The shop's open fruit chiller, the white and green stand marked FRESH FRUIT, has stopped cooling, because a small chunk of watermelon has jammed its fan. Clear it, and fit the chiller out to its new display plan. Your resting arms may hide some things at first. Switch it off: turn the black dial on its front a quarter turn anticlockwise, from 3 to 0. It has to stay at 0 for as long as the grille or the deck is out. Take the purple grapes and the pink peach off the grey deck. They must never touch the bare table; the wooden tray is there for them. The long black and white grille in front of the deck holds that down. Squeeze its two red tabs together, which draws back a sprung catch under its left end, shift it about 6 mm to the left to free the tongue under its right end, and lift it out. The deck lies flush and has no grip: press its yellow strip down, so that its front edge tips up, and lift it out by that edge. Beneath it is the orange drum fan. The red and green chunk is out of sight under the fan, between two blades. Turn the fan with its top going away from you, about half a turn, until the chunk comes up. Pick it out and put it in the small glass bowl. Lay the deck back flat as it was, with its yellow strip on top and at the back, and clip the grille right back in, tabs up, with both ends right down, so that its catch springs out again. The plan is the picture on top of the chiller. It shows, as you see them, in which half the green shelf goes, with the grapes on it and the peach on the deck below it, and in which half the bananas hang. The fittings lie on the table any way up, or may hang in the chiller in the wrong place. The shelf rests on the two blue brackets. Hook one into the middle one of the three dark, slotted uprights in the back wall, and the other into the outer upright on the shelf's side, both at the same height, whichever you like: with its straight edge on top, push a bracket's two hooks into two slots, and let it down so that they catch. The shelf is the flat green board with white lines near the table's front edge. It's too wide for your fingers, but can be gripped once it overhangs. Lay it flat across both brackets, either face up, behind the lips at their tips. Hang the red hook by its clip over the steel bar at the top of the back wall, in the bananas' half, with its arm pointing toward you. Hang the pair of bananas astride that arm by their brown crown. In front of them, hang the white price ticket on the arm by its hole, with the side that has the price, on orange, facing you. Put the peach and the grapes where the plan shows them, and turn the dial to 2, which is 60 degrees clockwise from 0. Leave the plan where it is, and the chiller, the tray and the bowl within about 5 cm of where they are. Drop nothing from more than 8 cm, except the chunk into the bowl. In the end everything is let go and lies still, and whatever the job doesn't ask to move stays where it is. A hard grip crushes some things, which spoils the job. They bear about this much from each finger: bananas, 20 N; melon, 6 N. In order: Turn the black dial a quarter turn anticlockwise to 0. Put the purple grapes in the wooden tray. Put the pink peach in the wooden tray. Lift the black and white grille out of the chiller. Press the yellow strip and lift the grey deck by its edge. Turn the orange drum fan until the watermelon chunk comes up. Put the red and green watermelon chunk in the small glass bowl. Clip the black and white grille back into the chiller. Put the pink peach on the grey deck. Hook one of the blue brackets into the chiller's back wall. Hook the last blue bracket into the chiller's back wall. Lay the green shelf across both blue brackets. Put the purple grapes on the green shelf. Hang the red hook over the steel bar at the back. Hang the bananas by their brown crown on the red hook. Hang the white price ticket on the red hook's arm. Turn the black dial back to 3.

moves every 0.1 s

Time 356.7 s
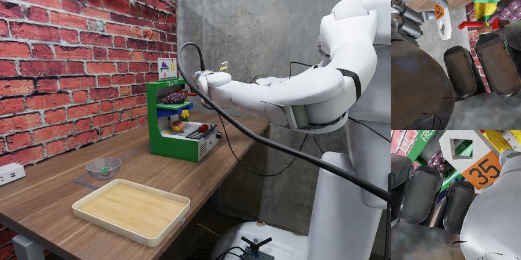C517 R514550536408502540540499592046e664523569 L515536500520569569435456562076e559521358

R492500504
R492499503
R494499502
R497499501
hold
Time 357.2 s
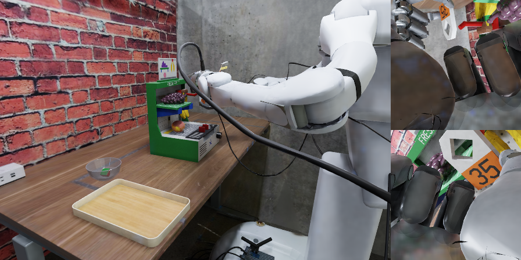C517 R511550537409502540540499592046e662524569 L515536500520569569435456562076e559521358

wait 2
R497501503500500501490
R495501505
R496500504
R496499503500500501490
R495499504
